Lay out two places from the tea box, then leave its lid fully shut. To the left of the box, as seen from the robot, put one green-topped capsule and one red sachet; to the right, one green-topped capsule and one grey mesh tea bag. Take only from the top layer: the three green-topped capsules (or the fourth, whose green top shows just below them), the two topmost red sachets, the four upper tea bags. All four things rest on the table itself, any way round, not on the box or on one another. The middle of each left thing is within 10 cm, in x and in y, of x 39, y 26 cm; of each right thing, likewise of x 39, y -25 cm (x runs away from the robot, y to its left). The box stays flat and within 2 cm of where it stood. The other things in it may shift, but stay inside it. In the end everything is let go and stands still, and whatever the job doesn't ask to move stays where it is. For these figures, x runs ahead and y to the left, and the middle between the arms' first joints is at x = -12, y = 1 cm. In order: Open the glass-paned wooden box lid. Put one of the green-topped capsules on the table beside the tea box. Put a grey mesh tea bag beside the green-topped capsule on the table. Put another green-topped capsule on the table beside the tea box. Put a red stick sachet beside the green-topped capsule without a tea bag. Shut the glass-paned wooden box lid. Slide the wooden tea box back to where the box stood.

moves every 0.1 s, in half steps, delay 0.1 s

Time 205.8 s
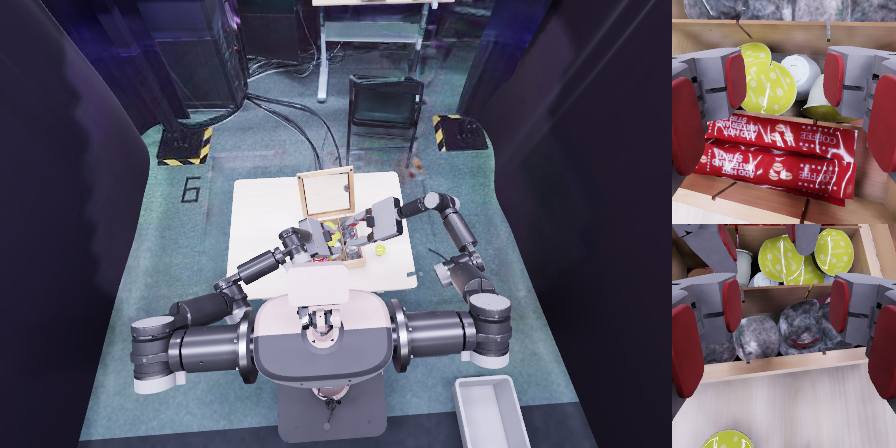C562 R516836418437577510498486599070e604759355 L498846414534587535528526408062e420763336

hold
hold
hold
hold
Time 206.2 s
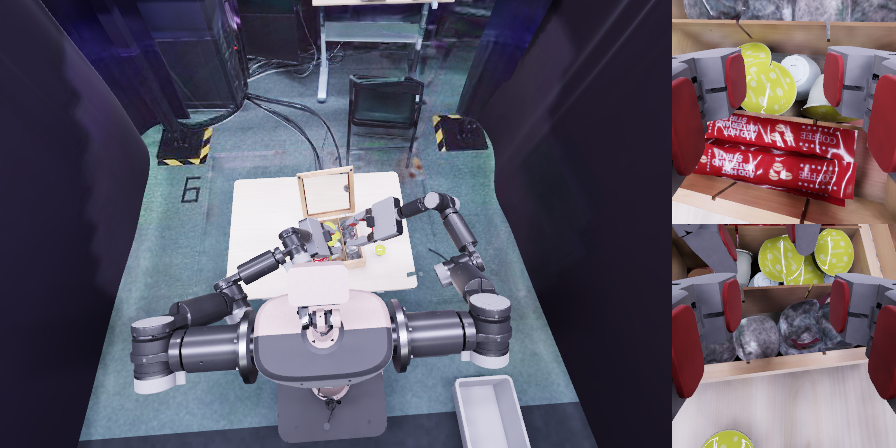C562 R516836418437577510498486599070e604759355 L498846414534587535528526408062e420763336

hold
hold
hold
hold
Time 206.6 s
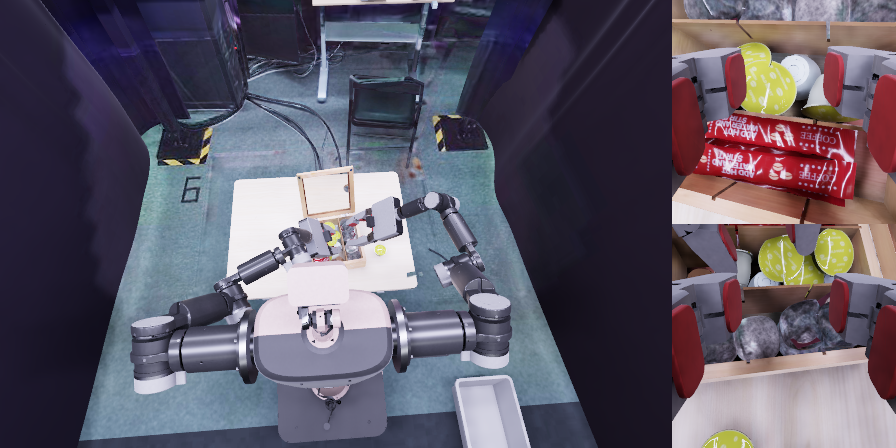C562 R516836418437577510498486599069e604759355 L498846414534587535528526408062e420763336

hold
hold
hold
hold
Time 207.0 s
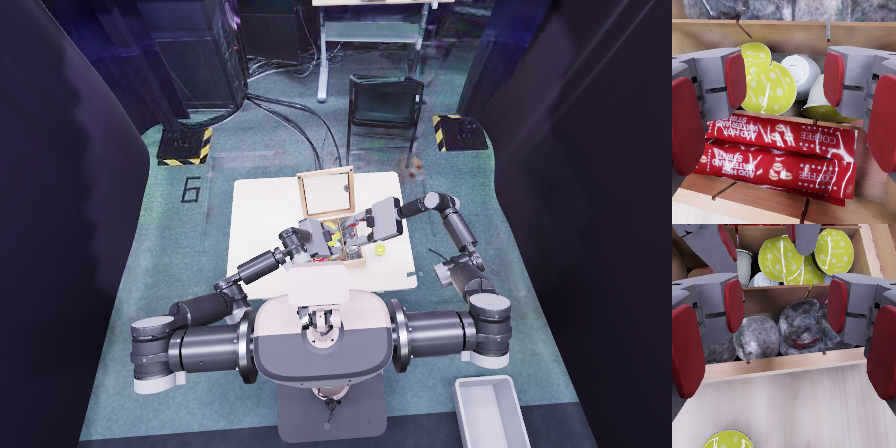C562 R516836418437577510498486599068e604759355 L498846414534587535528526408062e420763336

hold
hold
hold
hold
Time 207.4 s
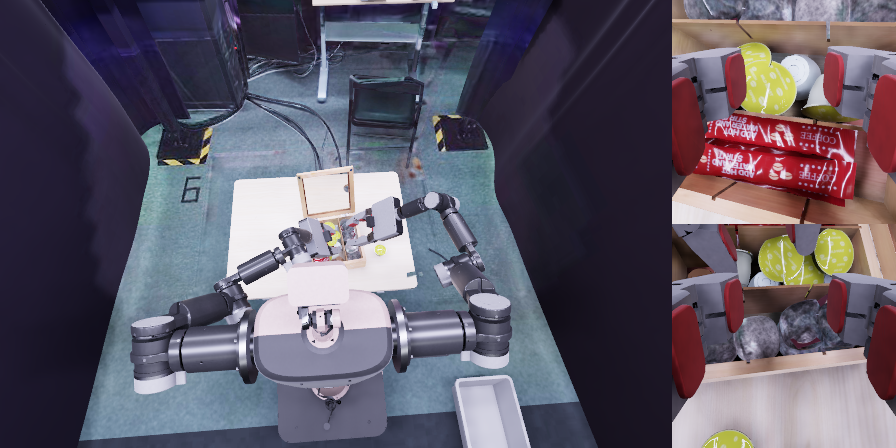C562 R516836418437577510498486599069e604759355 L498846414534587535528526408062e420763336

hold
hold
hold
hold
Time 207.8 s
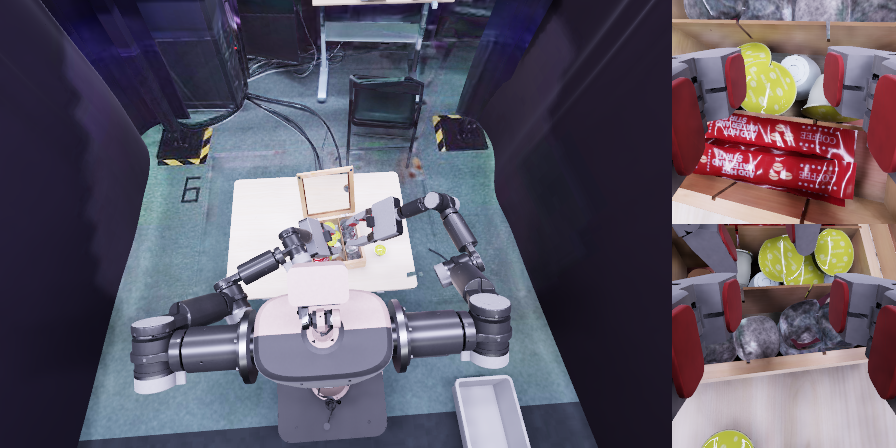C562 R516836418437577510498486599070e604759355 L498846414534587535528526408062e420763336

hold
hold
hold
hold
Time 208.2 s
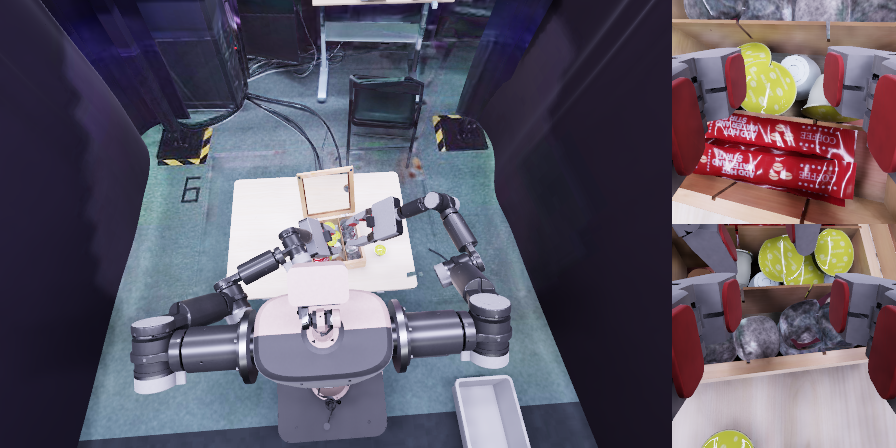C562 R516836418437577510498486599070e604759355 L498846414534587535528526408062e420763336

hold
hold
hold
hold
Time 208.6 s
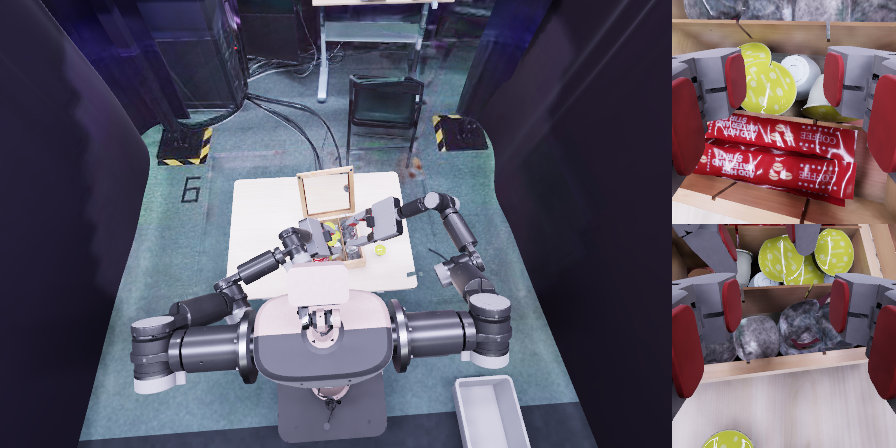C562 R516836418437577510498486599069e604759355 L498846414534587535528526408062e420763336

hold
hold
hold
hold
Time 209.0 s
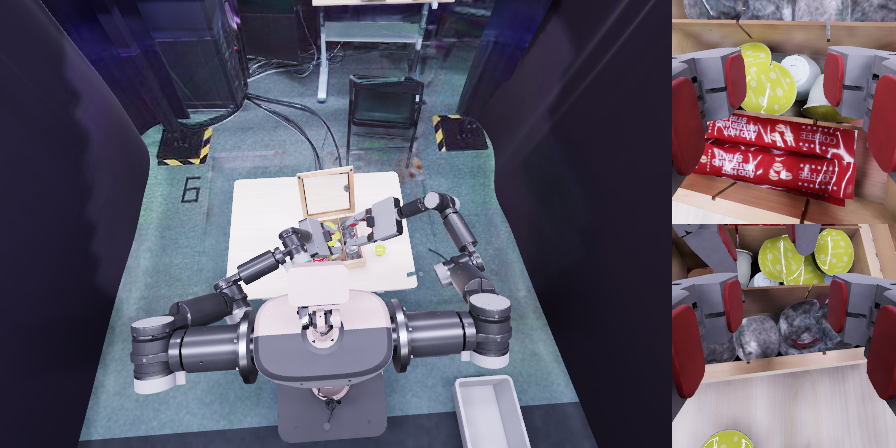C562 R516836418437577510498486599068e604759355 L498846414534587535528526408062e420763336

hold
hold
hold
hold
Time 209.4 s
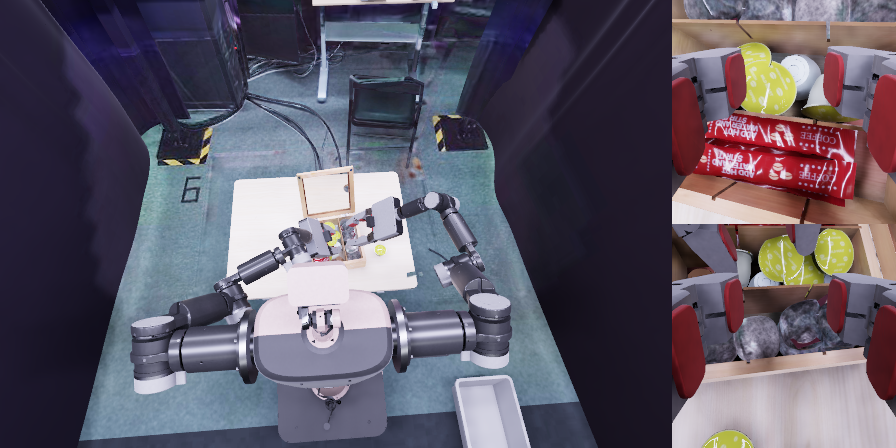C562 R516836418437577510498486599069e604759355 L498846414534587535528526408062e420763336

hold
hold
hold
hold
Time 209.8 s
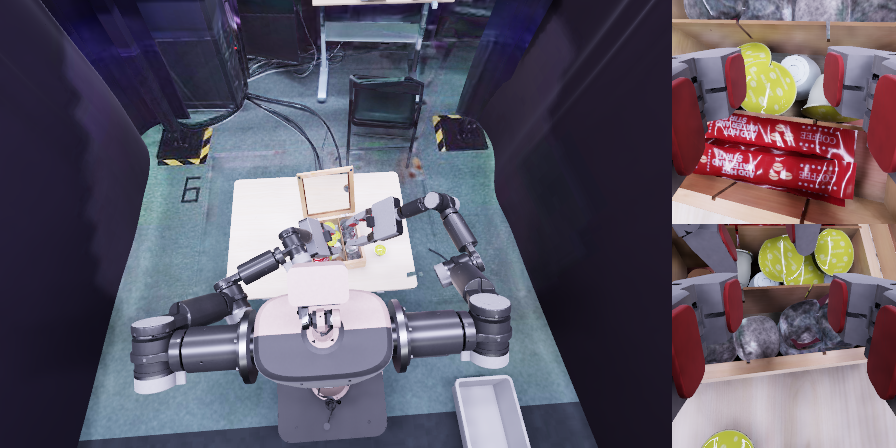C562 R516836418437577510498486599070e604759355 L498846414534587535528526408062e420763336

hold
hold
hold
hold
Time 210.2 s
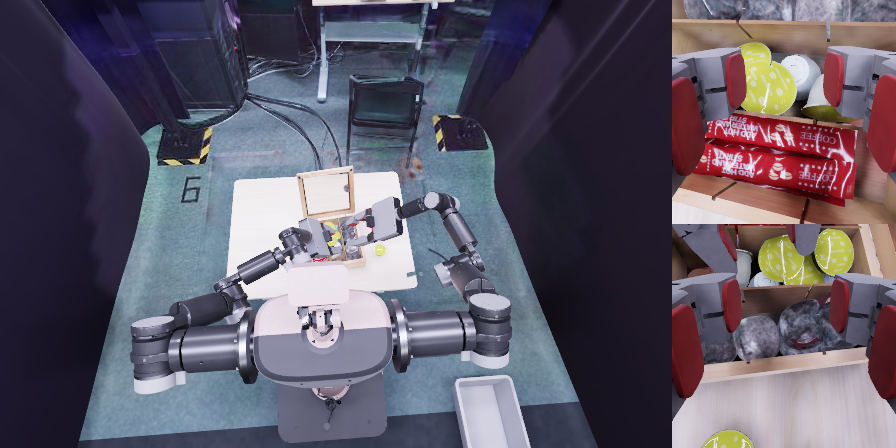C562 R516836418437577510498486599070e604759355 L498846414534587535528526408062e420763336

hold
hold
hold
hold
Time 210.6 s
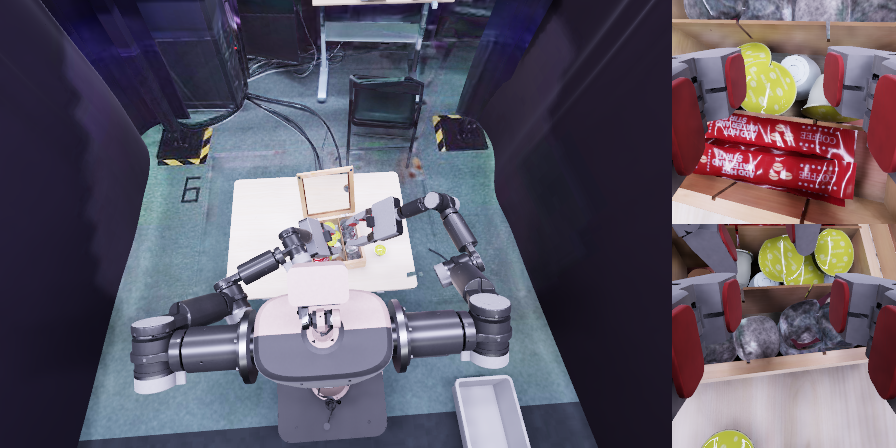C562 R516836418437577510498486599070e604759355 L498846414534587535528526408062e420763336

hold
hold
hold
hold
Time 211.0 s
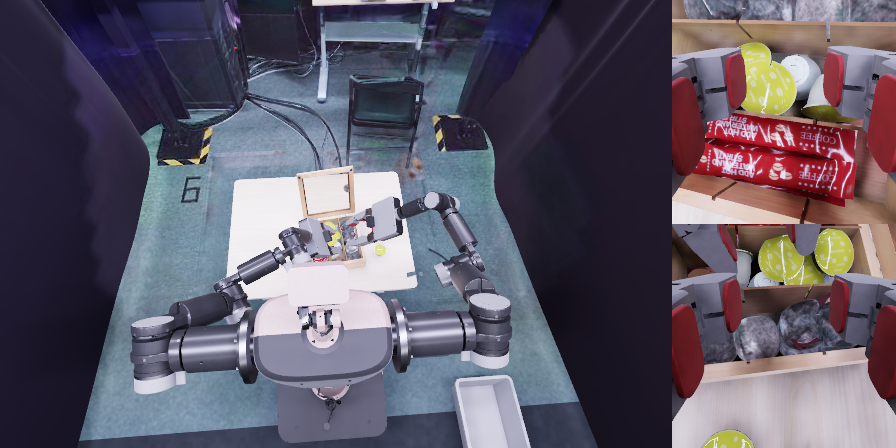C562 R516836418437577510498486599069e604759355 L498846414534587535528526408062e420763336

hold
hold
hold
hold
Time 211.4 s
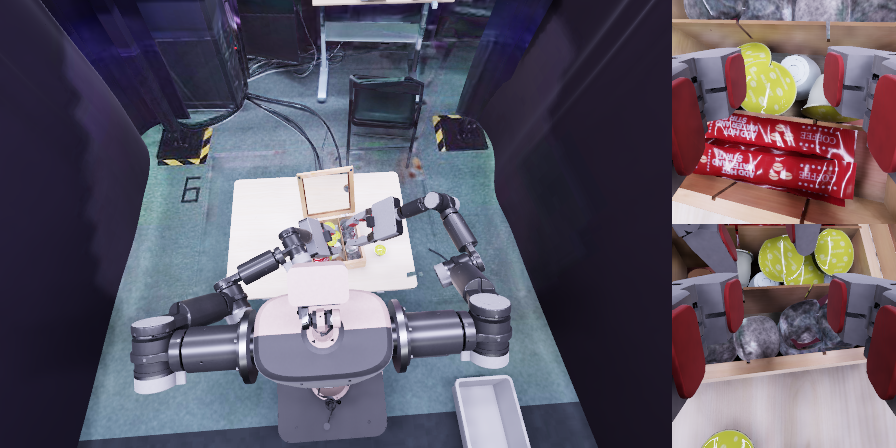C562 R516836418437577510498486599068e604759355 L498846414534587535528526408062e420763336

hold
hold
hold
hold
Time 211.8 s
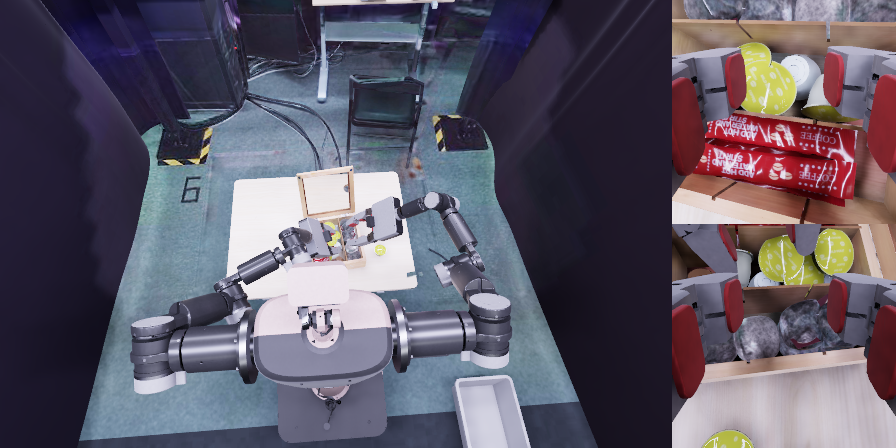C562 R516836418437577510498486599069e604759355 L498846414534587535528526408062e420763336

hold
hold
hold
L492496503
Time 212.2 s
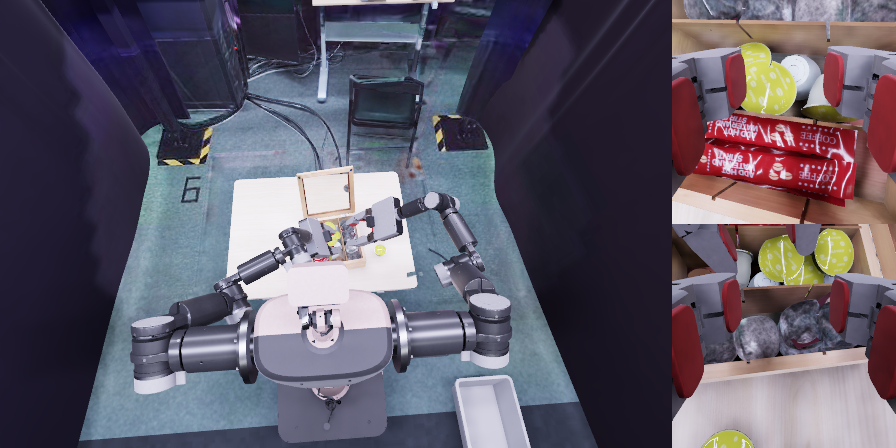C562 R516836418437577510498486599070e604759355 L498846414534587535528526408062e420763336

L484492505
L482494505
L484496501
L486498497
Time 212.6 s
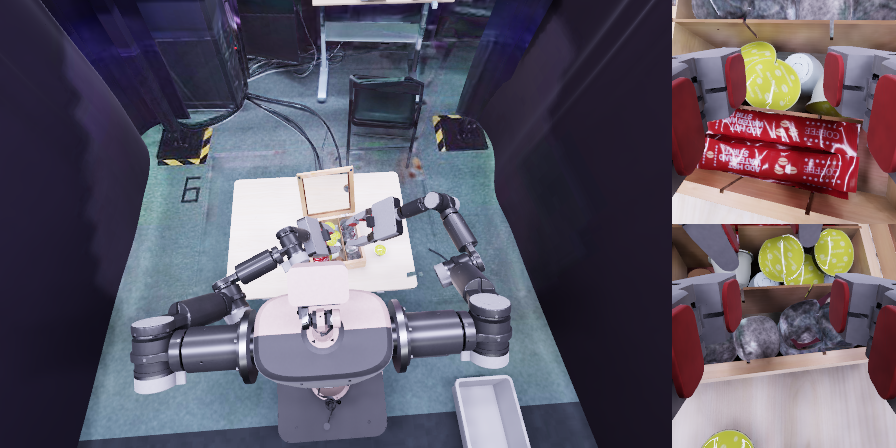C562 R516836418437577510498486599069e604759355 L497844414535587535528526408062e418764336

L490500493
L491500491
L489500491
L491500491
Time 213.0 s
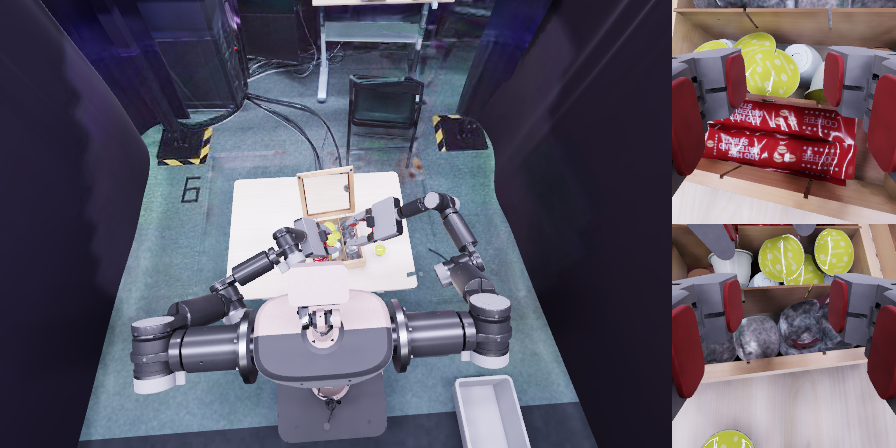C562 R516836418437577510498486599067e604759355 L494844413535587535529526408062e416766335

L491502491
L496502496
L502502500
L510500503502500500500
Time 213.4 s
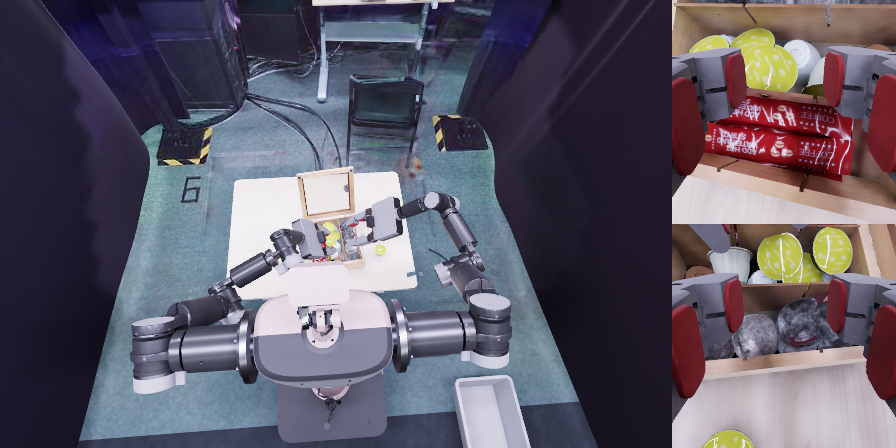C562 R516836418437577510498486599070e604759355 L493844412535587535529525408061e415767335

L514504505504500502500
L516504505
L518504503504502500500
L518502505
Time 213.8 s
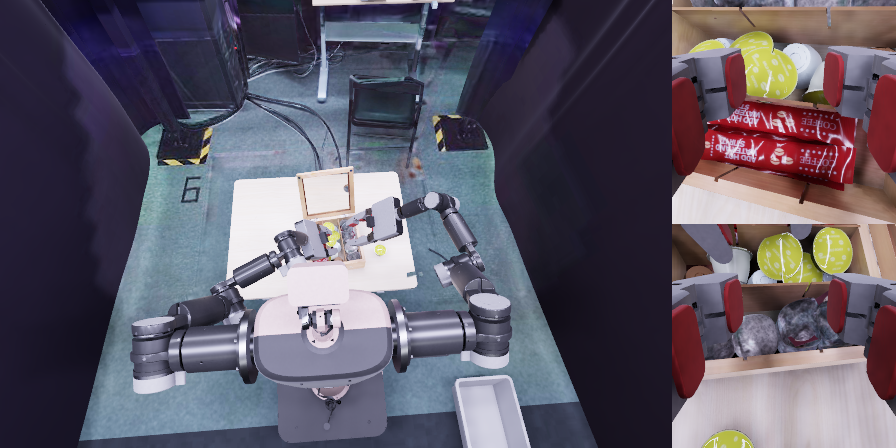C562 R516836418437577510498486599069e604759355 L495845413534586537528528408062e417767334

L516504503502500502500
L510502503e516500493
Le509504493
hold
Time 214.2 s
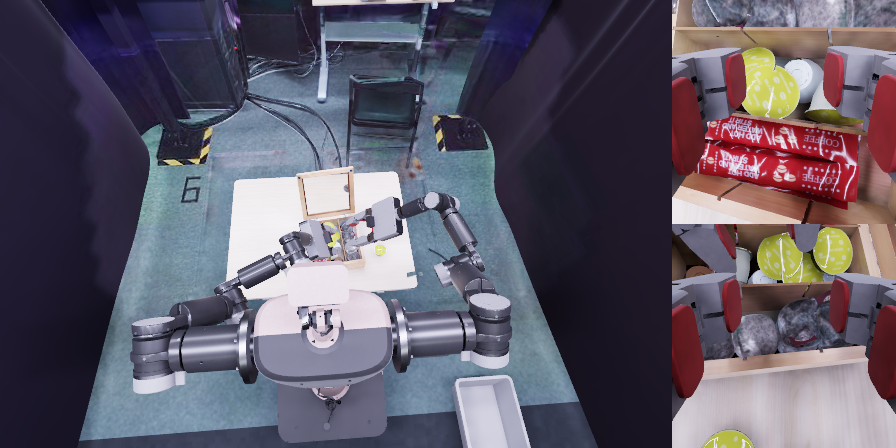C562 R516836418437577510498486599070e604759355 L498845414534586539527530409062e419766334

hold
hold
hold
hold
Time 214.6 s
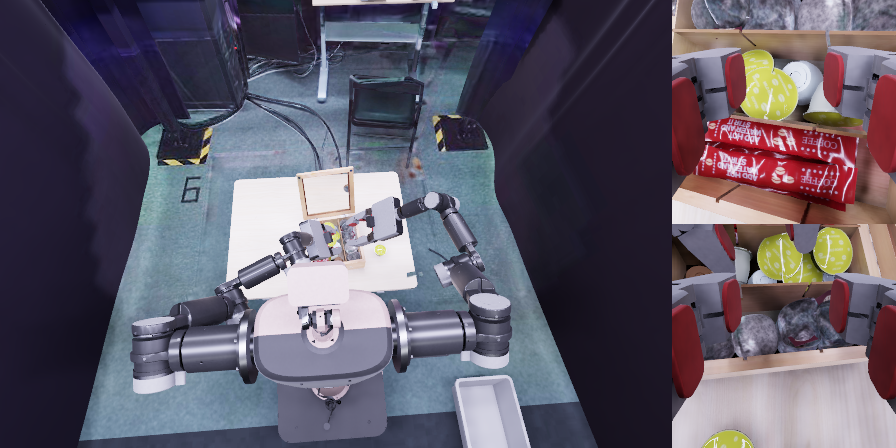C562 R516836418437577510498486599069e604759355 L499845413534586538528530409062e420766334

hold
hold
hold
hold
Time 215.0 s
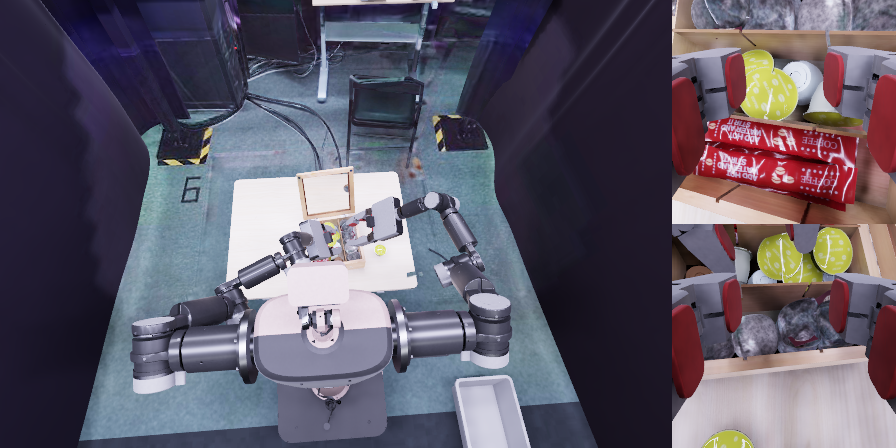C562 R516836418437577510498486599069e604759355 L499845413534586538528530409062e420766334

hold
hold
hold
hold
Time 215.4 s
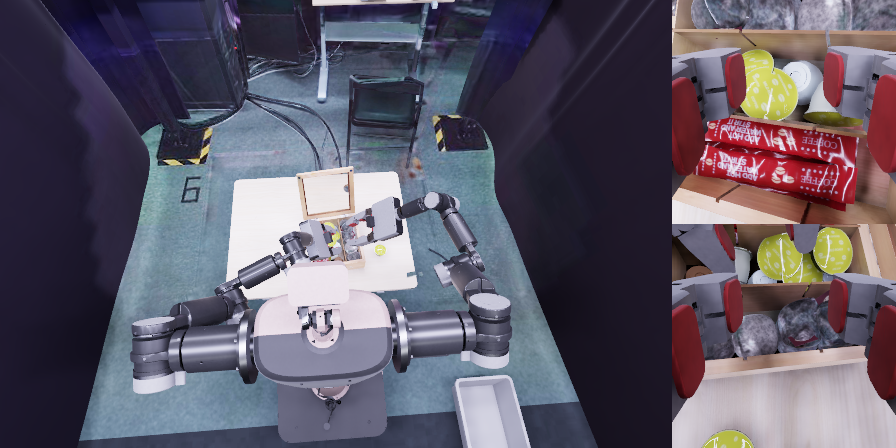C562 R516836418437577510498486599068e604759355 L499845413534586538527530409062e420766334

hold
hold
hold
hold
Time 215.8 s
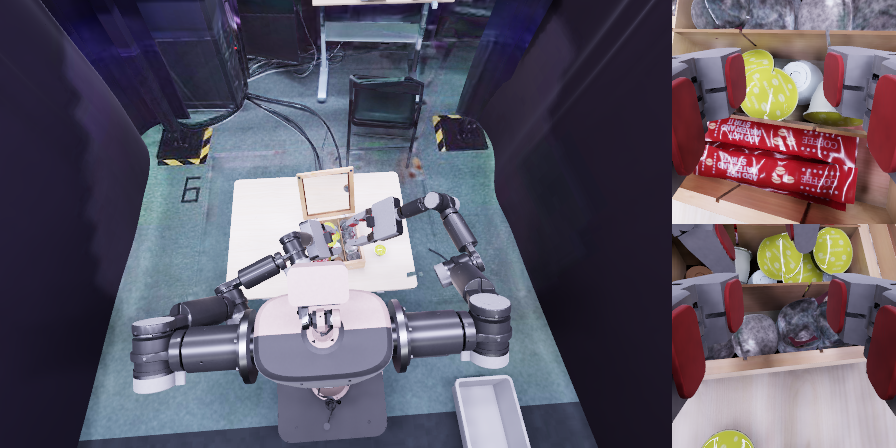C562 R516836418437577510498486599069e604759355 L499845413534586538527530409062e420766334

hold
hold
hold
hold
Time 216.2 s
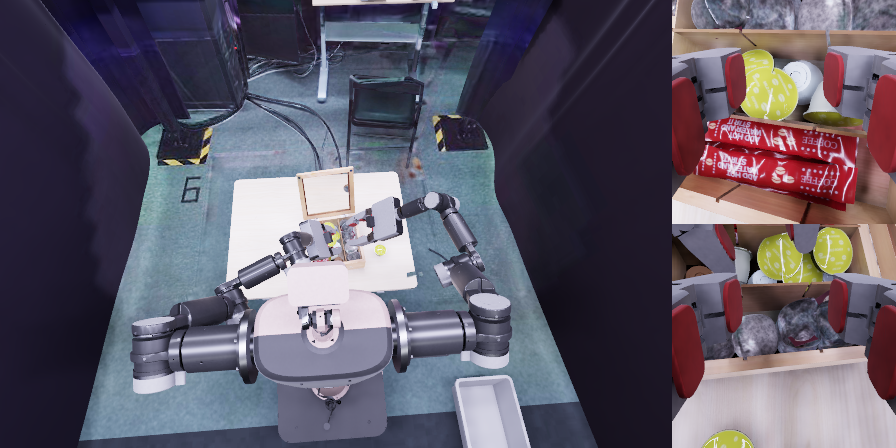C562 R516836418437577510498486599070e604759355 L499845413534586538527530409062e420766334

hold
hold
hold
hold
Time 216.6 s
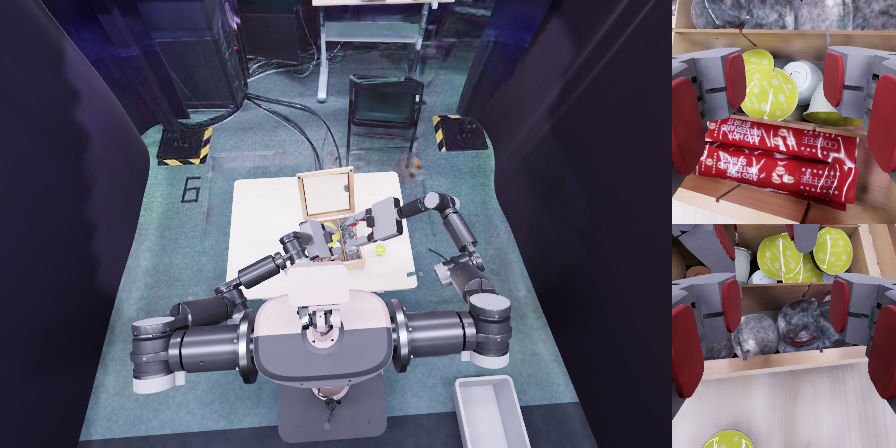C562 R516836418437577510498486599070e604759355 L499845413534586538527530409062e420766334

hold
hold
hold
hold
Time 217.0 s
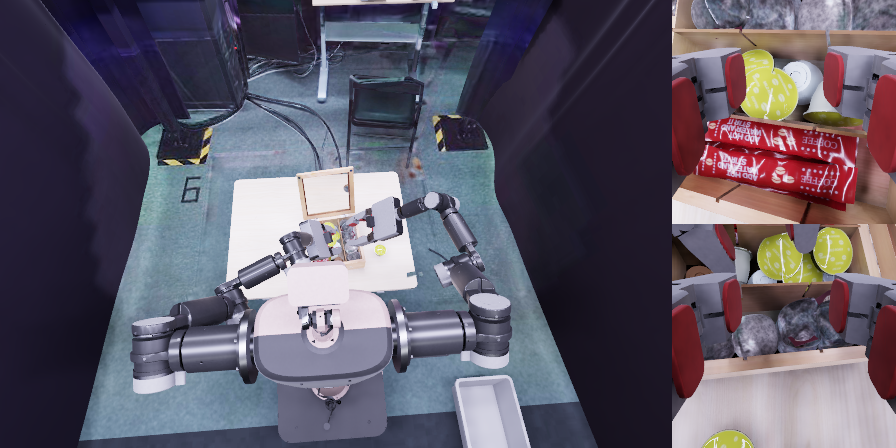C562 R516836418437577510498486599067e604759355 L499845413534586538527530409062e420766334

hold
hold
hold
hold
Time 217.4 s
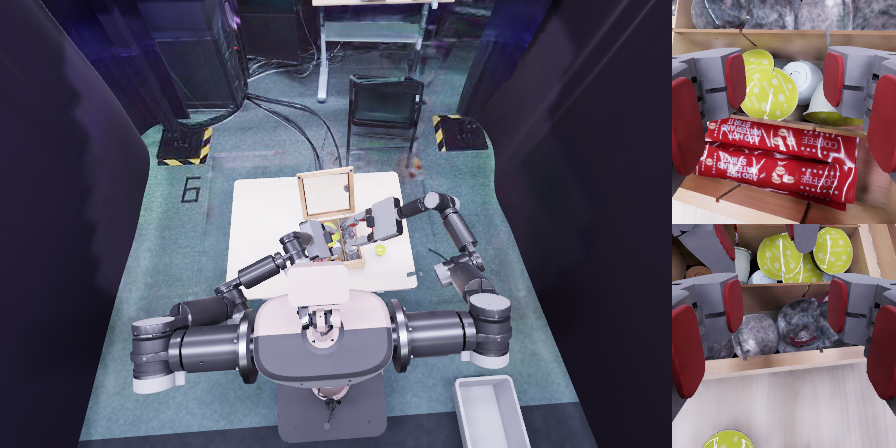C562 R516836418437577510498486599068e604759355 L499845413534586538527530409062e420766334

hold
hold
hold
hold
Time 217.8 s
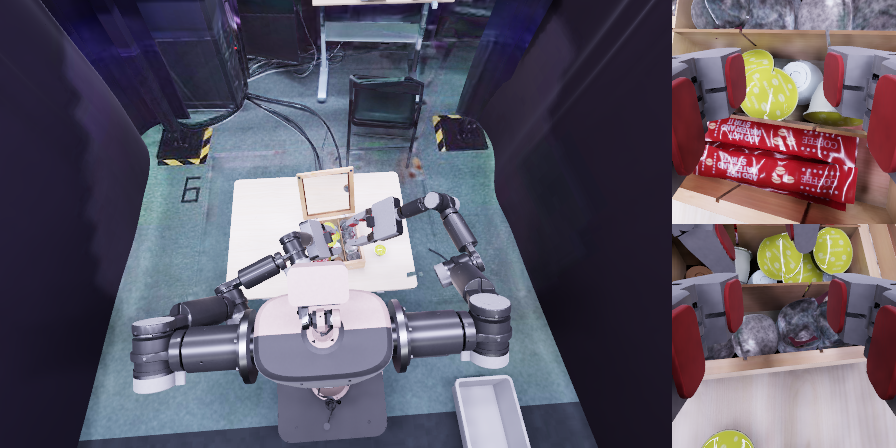C562 R516836418437577510498486599069e604759355 L499845413534586538527530409062e420766334

hold
hold
hold
hold
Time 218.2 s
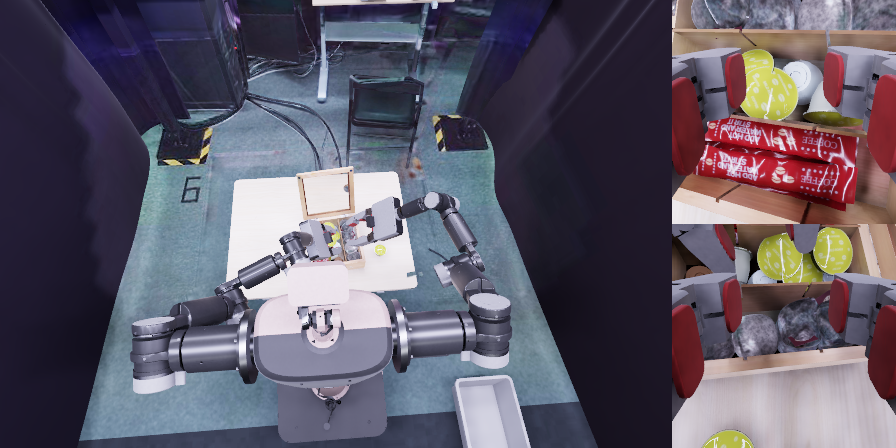C562 R516836418437577510498486599070e604759355 L499845413534586538527530409062e420766334

hold
hold
hold
hold
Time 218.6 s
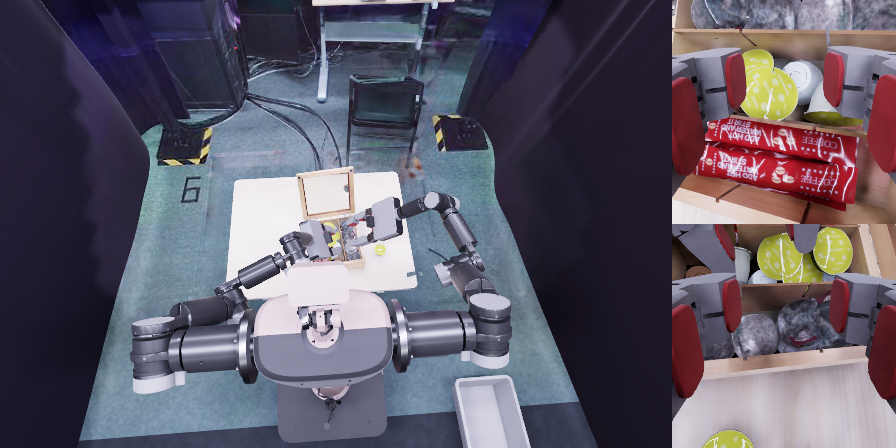C562 R516836418437577510498486599070e604759355 L499845413534586538527530409062e420766334

hold
hold
hold
hold
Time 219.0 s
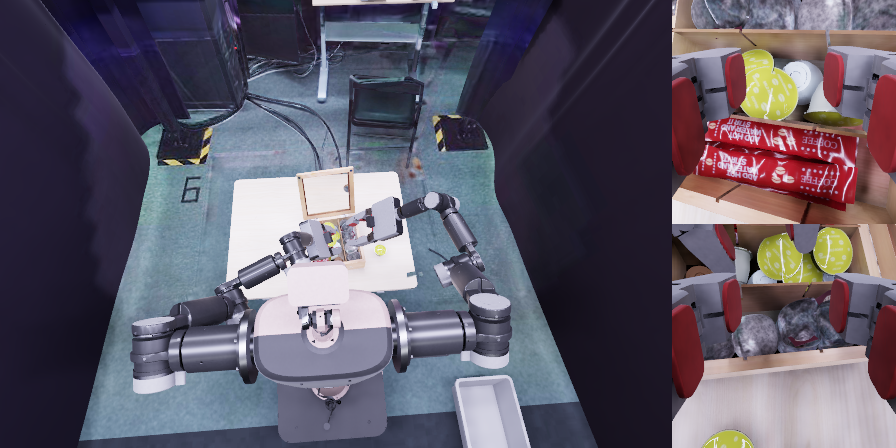C562 R516836418437577510498486599069e604759355 L499845413534586538527530409062e420766334

hold
hold
hold
hold
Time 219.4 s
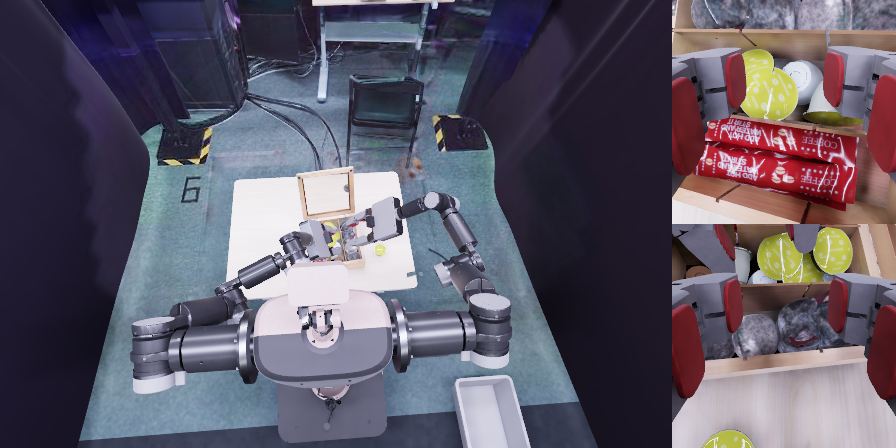C562 R516836418437577510498486599068e604759355 L499845413534586538527530409062e420766334

hold
hold
hold
hold
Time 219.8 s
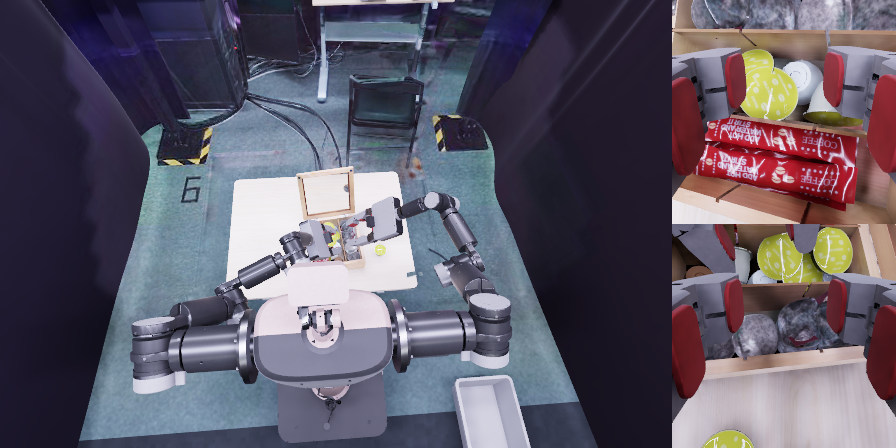C562 R516836418437577510498486599069e604759355 L499845413534586538527530409062e420766334

hold
hold
hold
hold
